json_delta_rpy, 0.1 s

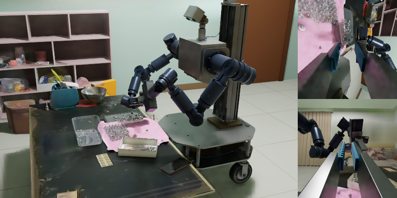R 360 6 209, 3 88 47, 100 -4 0, 12. L 406 72 204, 5 -80 -60, -7 -60 80, 25. Camera 958 1674 848, -33 -88 -34, -94 35 0

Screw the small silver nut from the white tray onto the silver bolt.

{"right": {"grip": 0.00}, "left": {"position": {"x": 7.9, "y": 6.2, "z": -10.0}, "rotation": {"roll": 2.7, "pitch": -2.8, "yaw": -1.6}, "grip": 0.26}}
